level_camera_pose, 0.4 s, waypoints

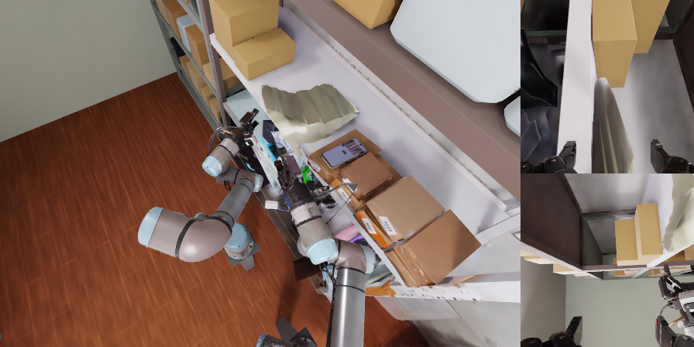R 57 640 372, -36 -5 93, -8 100 3, 77. L -15 832 680, 58 -2 82, 3 -100 -4, 78. Camera 1403, 0 90 44, 100 0 0
R514660343464495593492600503077 L496708420558498582503400496078

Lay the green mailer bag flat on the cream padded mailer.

R514660343464494593492600504077 L495708419558498581503400496079
